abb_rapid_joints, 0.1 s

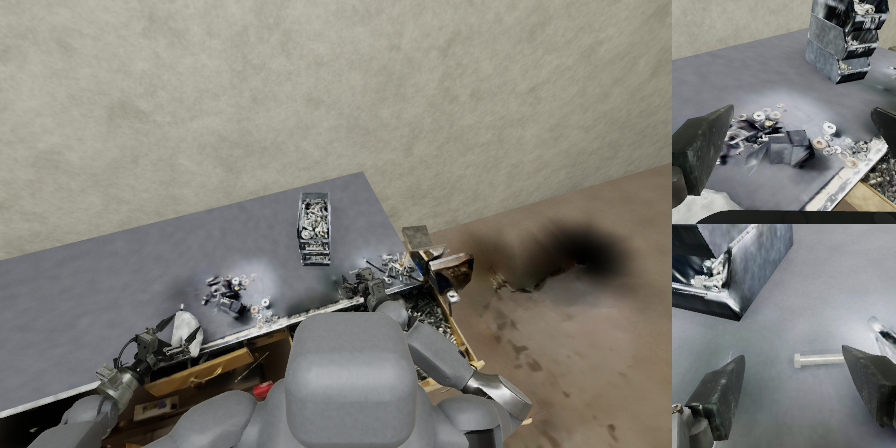R joints -41 56 -16 110 52 -33 31, 556 -20 42, 78 37 -50, 42 -91 -1, 68. L joints 11 40 72 -116 -87 -40 38, 295 453 212, 89 -38 -25, -39 -92 4, 88. Camera -95 11 1166, 62 2 -79, 2 -100 -1
T_ROB_R: MoveAbsJ [-40.9,55.9,-15.8,110.1,52.2,-33.0,31.1], vmax, fine, tool0;
T_ROB_R: g_MoveTo 68.1;
T_ROB_L: MoveAbsJ [10.7,40.1,71.7,-115.6,-87.3,-39.6,37.5], vmax, fine, tool0;
T_ROB_L: g_MoveTo 87.9;

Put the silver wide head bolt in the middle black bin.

T_ROB_R: MoveAbsJ [-39.3,53.4,-15.9,109.4,56.3,-33.6,32.3], vmax, fine, tool0;
T_ROB_R: g_MoveTo 68.9;
T_ROB_L: g_MoveTo 88.2;
